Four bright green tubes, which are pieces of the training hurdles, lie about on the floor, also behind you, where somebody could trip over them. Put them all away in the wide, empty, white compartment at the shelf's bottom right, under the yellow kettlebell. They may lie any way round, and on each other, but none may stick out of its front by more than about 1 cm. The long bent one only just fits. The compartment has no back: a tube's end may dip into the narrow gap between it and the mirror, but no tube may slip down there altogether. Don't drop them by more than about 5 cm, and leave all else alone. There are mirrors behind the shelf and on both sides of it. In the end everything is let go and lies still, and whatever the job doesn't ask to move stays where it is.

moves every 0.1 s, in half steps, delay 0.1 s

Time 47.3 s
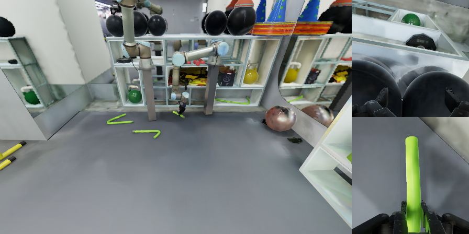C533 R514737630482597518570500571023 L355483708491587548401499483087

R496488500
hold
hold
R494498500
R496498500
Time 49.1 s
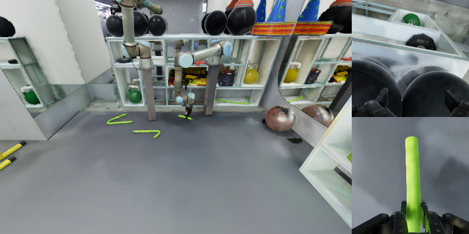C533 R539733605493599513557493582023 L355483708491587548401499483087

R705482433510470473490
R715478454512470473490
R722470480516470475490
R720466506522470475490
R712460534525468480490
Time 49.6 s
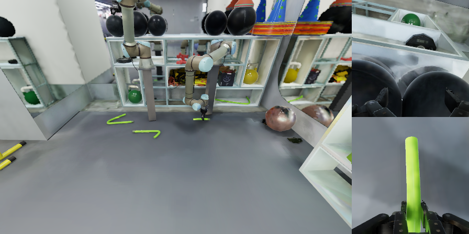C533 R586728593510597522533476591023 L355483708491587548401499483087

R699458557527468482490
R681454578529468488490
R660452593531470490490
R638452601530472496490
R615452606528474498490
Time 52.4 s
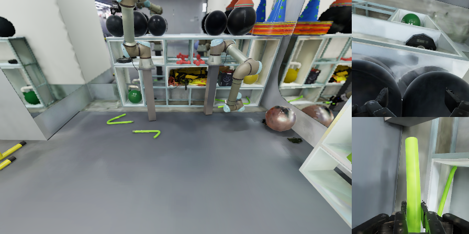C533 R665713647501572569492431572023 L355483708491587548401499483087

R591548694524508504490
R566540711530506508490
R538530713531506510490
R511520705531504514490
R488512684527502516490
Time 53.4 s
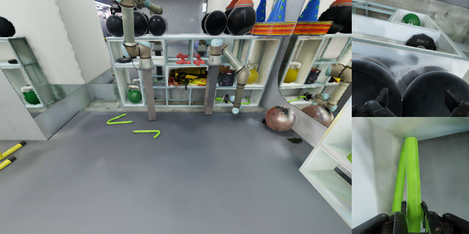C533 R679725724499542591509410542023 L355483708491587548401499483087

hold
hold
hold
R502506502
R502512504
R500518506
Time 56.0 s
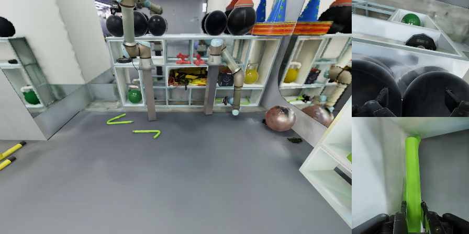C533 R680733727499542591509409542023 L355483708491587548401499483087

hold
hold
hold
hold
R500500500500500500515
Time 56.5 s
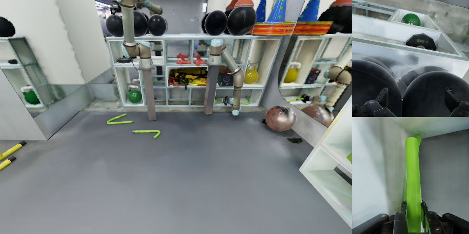C533 R680734727499542591509409542023 L355483708491587548401499483087

R500500500500500500515
R500500500500500500515
R500500500500500500509
hold
hold
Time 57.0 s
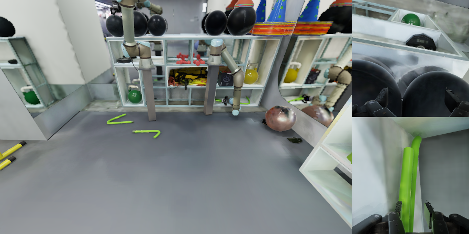C533 R680734727499542591509409541038 L355483708491587548401499483087

hold
hold
hold
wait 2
R500490494
R501480488
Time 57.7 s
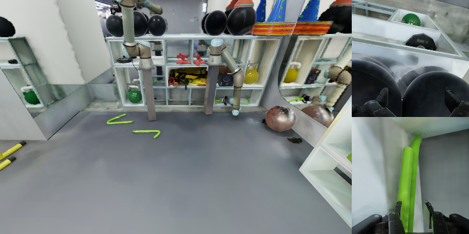C533 R679733727499541591509409541038 L355483708491587548401499483087

R501472480
R505472478
R503472480
R505472480
R503472480
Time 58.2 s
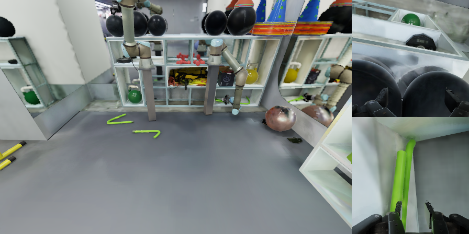C533 R679727724498541591509409541038 L355483708491587548401499483087

R505478482
R505488488
R504498494
R502500498
hold
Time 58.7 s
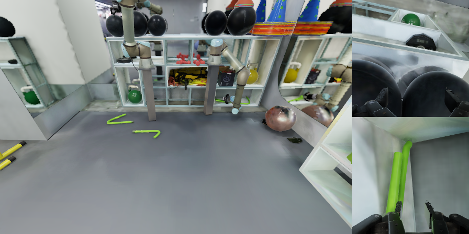C533 R679724721499541591509409541038 L355483708491587548401499483087

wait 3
R506500494498502498500
R515504485496504494500
R530506470493508488500
R545512453489512481500
R558512434485516477500
R570516414482520473500
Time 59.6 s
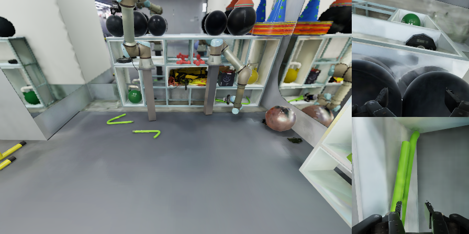C533 R686726715508546589503411546038 L355483708491587548401499483087

R579516393476522468500
R586516373472526464500
R588512351466528462500
R585508331462530461500
R579502309458532463500
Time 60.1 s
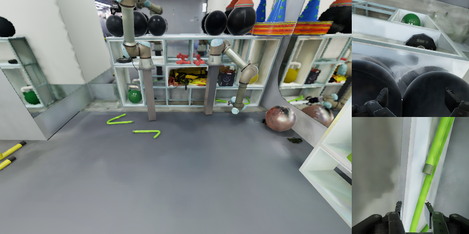C533 R702729691534556575492422562038 L355483708491587548401499483087

R570498290454534465500
R555490273450534467500
R540480262446534470500
R518468251444536474500
R498458247441538478500
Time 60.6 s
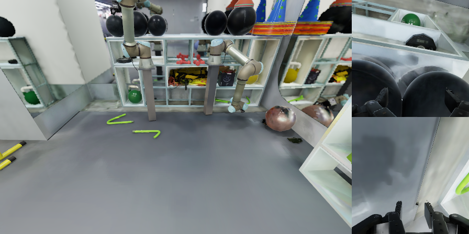C533 R717728643567563539494452588038 L355483708491587548401499483087

R475450246441536480500
R454442252441534484500
R435434261443534488500
R420428278446534494500
R407424295448532497500
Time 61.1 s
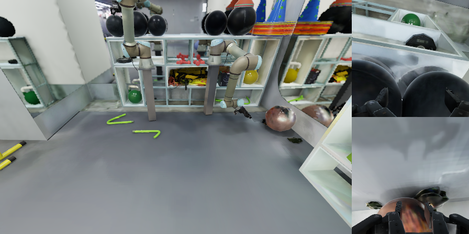C533 R709714580580557483520501598038 L355483708491587548401499483087

R400424319452530501500
R398424343456528501500
R402428367462524504500
R411436392468520504500
R425446417474516504500
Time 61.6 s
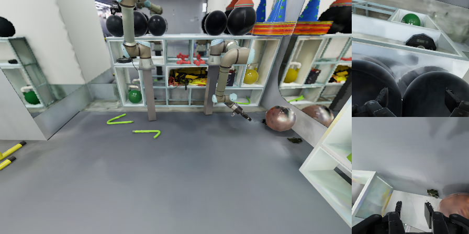C533 R687698542572545447541534585038 L355483708491587548401499483087

R444460442482514503500
R466476466490508501500
R485490485
R496498496
hold
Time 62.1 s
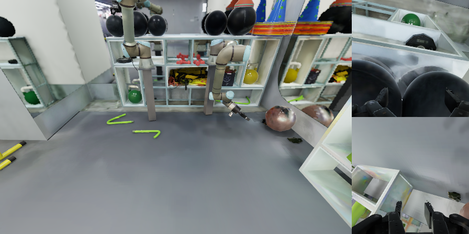C533 R678691532567540437546544577038 L355483708491587548401499483087

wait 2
R498498496498500500500
R495494484492498497500
R486486465484498495500
R477480446476496492500
R466476436471494490500
R455472429464490492500
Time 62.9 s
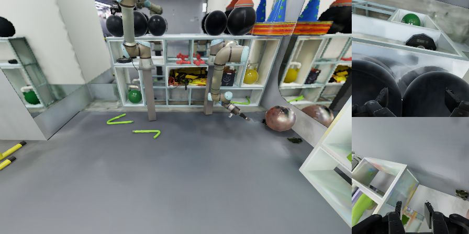C533 R675687524569530434546551572038 L355483708491587548401499483087

R441470428458488493500
R428470429452486497500
R414476434448484501500
R401488445447480509500
R386502458447478519500
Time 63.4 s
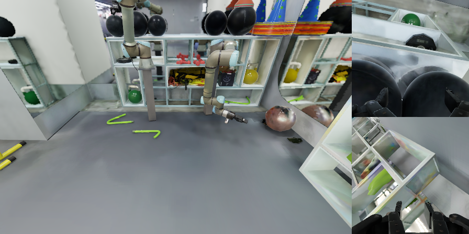C533 R659680507577504436541574554038 L355483708491587548401499483087

R372522472448476527500
R357544483449476537500
R338570491455476547500
R320590500458480557500
R299612507468484564500
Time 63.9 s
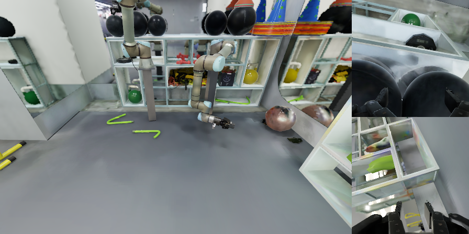C533 R631686501587502450514595527038 L355483708491587548401499483087

R279628512473488572500
R254636516483494577500
R232638525489502581500
R213630535497508582500
R202618549503514582500
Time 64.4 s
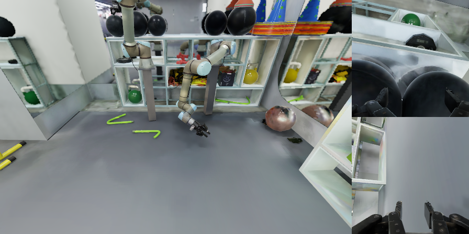C533 R571717504575547453450586507038 L355483708491587548401499483087

R309570538505510550500
R308558548505514548500
R281554562508518555500
R306546555507518547500
R322532562509520543500
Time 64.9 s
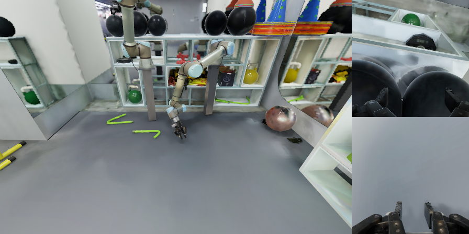C533 R516734515537578449416552518038 L355483708491587548401499483087

R309522578511522545500
R250518608514530559500
R286504608515530551500
R323496601511528543500
R362492589510524533500
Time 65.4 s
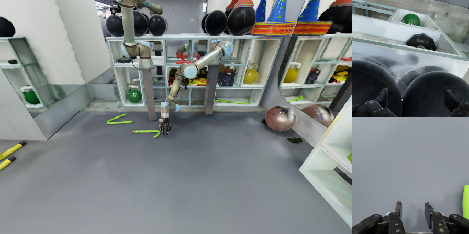C533 R470736534495589454409515538038 L355483708491587548401499483087

R401494568507516522500
R443496542505510514500
R479500519502504506500
R499504508
R506506504
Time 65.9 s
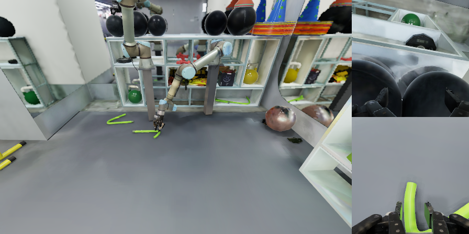C533 R452734545477588459412500548038 L355483708491587548401499483087

R504504502
R504504502
R504504502
R504504502
hold
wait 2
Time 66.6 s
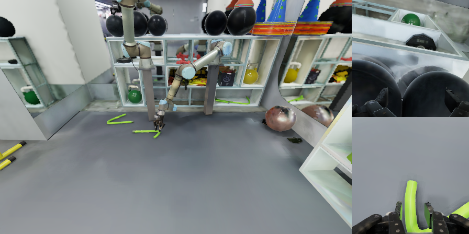C533 R452735546478588459412500548038 L355483708491587548401499483087

hold
R500510496500500500518
R498516494500500500518
R499522492500500500517
R501518492500500500505
R501518492
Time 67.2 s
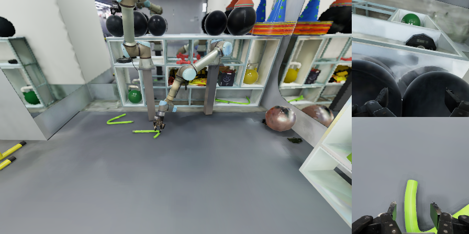C533 R452738545478588459412500548056 L355483708491587548401499483087

R501514492
R500514494
R500512494
R500512494
R500510494500498500500
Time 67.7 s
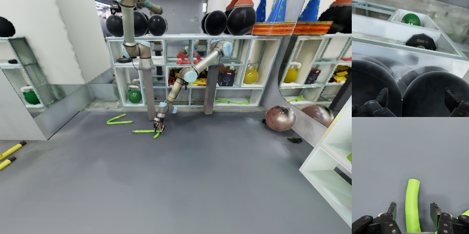C533 R452741544478588459412500548056 L355483708491587548401499483087

R500510496
R500508496
R500506496
R500506496
R500504496
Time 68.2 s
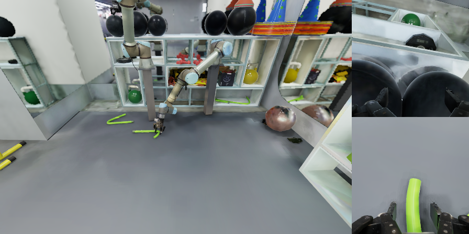C533 R452743544478588458412500547056 L355483708491587548401499483087

R500506496
R500504496
R500506496
R500504496
R500504496
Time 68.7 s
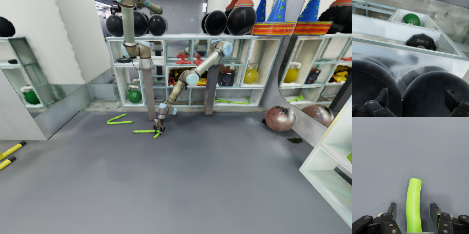C533 R452745543478588458412500547056 L355483708491587548401499483087

R500504496
R500506496
R500506496
R500504496
R500502496
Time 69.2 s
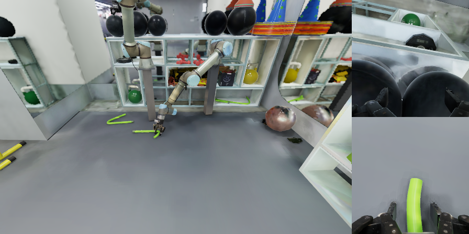C533 R452746543478588458412500547056 L355483708491587548401499483087

hold
hold
hold
hold
R500500498500498500460
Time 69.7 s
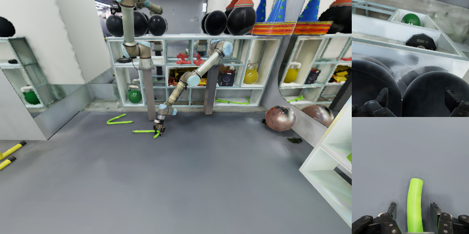C533 R452746542478588458412500547056 L355483708491587548401499483087

R500500500500498500460
R500500500500500500460
R500500502500500500461
R496498500500500500475
R496498498500500500476
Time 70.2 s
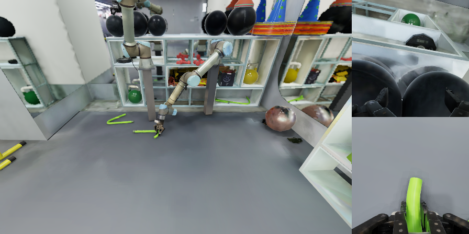C533 R453746542479588458412501547024 L355483708491587548401499483087

R496498500500500500476
R504502502500500500476
R504502500
R496496500
R496498500
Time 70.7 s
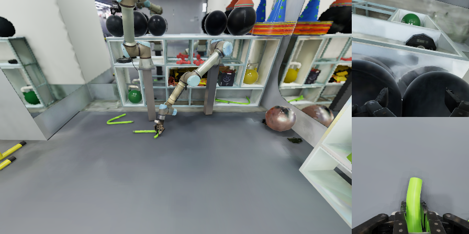C533 R453746542479588458411500546024 L355483708491587548401499483087

R504504502
R500488500
R502478500
R498466500
R492462497
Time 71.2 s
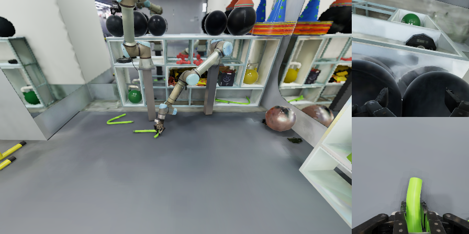C533 R453744543479588458412501547024 L355483708491587548401499483087

R496464498
R496462498
R498462498
R496462498
R496474498
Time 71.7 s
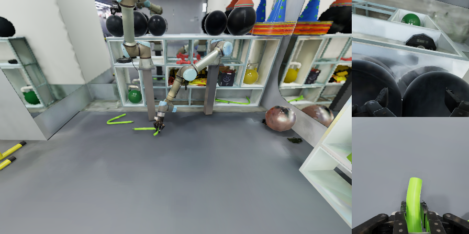C533 R453737542479588458412501547024 L355483708491587548401499483087

R496488498
hold
hold
hold
hold
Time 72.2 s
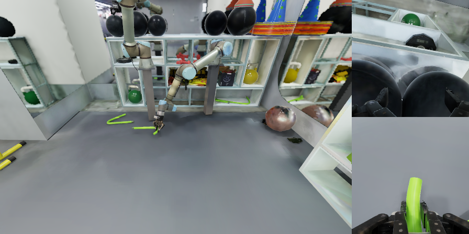C533 R452734542478588458412500547024 L355483708491587548401499483087

R542502469502488498490
R649506396506458498490
R784504324510422497490
R719498368506440498490
R752492386506434498490
R764490411506432498490
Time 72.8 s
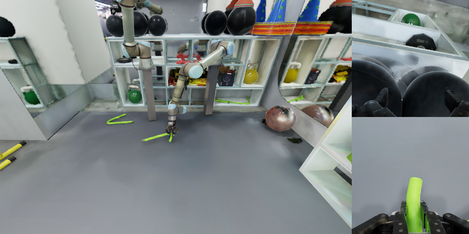C533 R492735519496591458401501511024 L355483708491587548401499483087

R734492423506440498490
R626490466502466500490
R541494489500488500490
R535494492500490500490
R496496496
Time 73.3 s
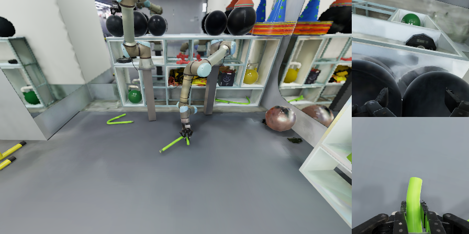C533 R530734508511592462402502478024 L355483708491587548401499483087

R496496496
R496496496
hold
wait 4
R516500493500496500490
R562502476500486500490
